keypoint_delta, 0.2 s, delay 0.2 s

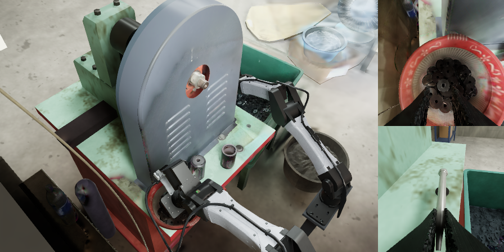R 36 956 1062, -81 35 46, 49 1 87, 12. L -55 870 429, -37 84 40, 73 0 68, 29. Camera 1006, 0 78 63, 100 0 0

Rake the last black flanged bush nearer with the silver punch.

R499502499510507512499508492 L478451397501505493500505482
